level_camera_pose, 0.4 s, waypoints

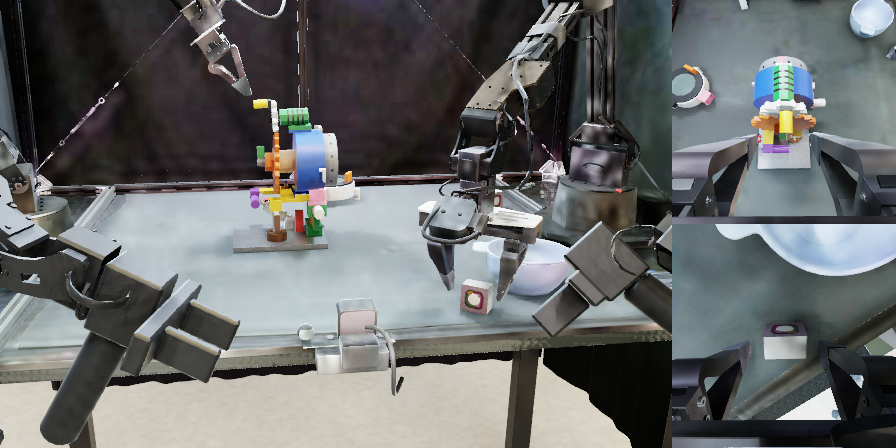R 181 326 788, 0 100 0, 85 0 -52, 60. L -148 106 1076, 58 81 7, 13 0 -99, 44. Camera 369, 0 30 95, 100 0 0
R545582447500600500585500448060 L463527519558581507513500401044

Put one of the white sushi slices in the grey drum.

R546582447500600500585500448056 L463527519558581508513500401044
